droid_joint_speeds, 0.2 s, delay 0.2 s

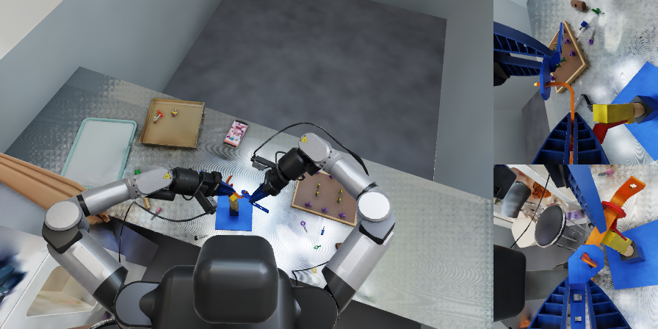R joints -98 -65 91 -78 23 -79 42, 337 -72 268, -38 68 -63, 78 -12 -61, 18. L joints -88 75 -85 -109 -34 -32 40, 372 5 249, 4 -82 -57, -50 48 -72, 3. Camera 30 -36 1193, 43 -1 -90, 1 -100 2

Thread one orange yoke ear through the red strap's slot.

[0.02, 0.02, 0.00, -0.04, 0.01, 0.05, -0.02, 1.00, 0.00, 0.00, 0.00, 0.00, 0.00, 0.00, 0.00, 1.00]
